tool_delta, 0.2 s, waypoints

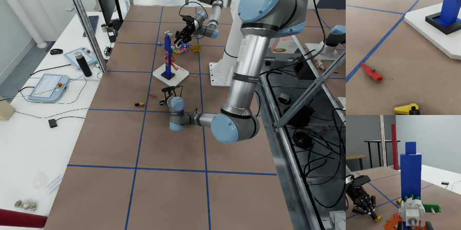R 33 757 1160, -62 27 -74, -76 3 65, 34. L -46 985 810, -25 70 66, 94 1 34, 4. Camera 1006, 0 82 57, 100 0 0

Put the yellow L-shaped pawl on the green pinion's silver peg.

R500500500500500500499 L521500478500500501496
